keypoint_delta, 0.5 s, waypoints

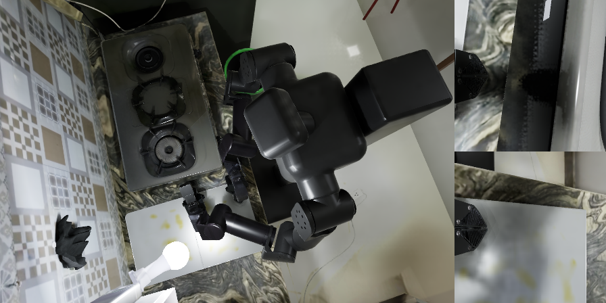R 57 1356 86, 15 85 -50, -96 0 -29, 0. L -167 1365 129, -22 82 52, 92 0 38, 0. Camera 1394, 0 97 22, 100 0 0

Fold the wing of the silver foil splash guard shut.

R501504500502500499502500499 L499503501501500501501500501
